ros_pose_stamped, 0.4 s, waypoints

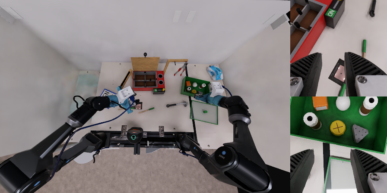R 299 -415 102, 44 1 -90, -1 -100 -1, 53. L 261 39 156, 31 -61 -73, -89 -46 0, 32. Camera 115 -16 691, 28 -1 -96, 2 -100 1
right_pose: {position: {x: 0.2994, y: -0.4151, z: 0.1016}, orientation: {x: -0.974, y: 0.006, z: -0.226, w: 0.004}}
right_gripper: {position: 0.0531}
left_pose: {position: {x: 0.2612, y: 0.0395, z: 0.1560}, orientation: {x: 0.796, y: -0.480, z: 0.314, w: 0.192}}
left_gripper: {position: 0.0317}

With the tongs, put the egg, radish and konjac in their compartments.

right_pose: {position: {x: 0.4343, y: -0.3180, z: 0.1484}, orientation: {x: -0.946, y: -0.018, z: -0.324, w: 0.008}}
right_gripper: {position: 0.0538}
left_pose: {position: {x: 0.2900, y: 0.1418, z: 0.2494}, orientation: {x: 0.753, y: -0.346, z: 0.512, w: 0.227}}
left_gripper: {position: 0.0320}
